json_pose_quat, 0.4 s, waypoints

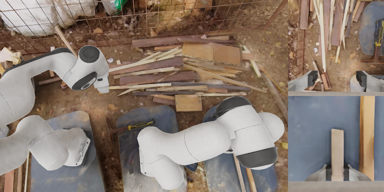R 76 -731 23, 2 2 -100, 28 -96 -1, 22. L 349 73 290, 7 8 -99, -94 -32 -9, 77. Camera 80 -170 1098, 22 3 -97, 12 -99 0
{"right": {"position": [0.076, -0.731, 0.023], "rotation": [0.008, -0.990, -0.140, -0.013], "gripper": 0.022}, "left": {"position": [0.349, 0.073, 0.290], "rotation": [0.052, -0.812, 0.582, -0.008], "gripper": 0.077}}

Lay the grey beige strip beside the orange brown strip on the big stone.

{"right": {"position": [0.076, -0.738, 0.025], "rotation": [0.004, -0.988, -0.149, -0.028], "gripper": 0.000}, "left": {"position": [0.398, -0.082, 0.260], "rotation": [0.206, -0.757, 0.621, 0.001], "gripper": 0.078}}
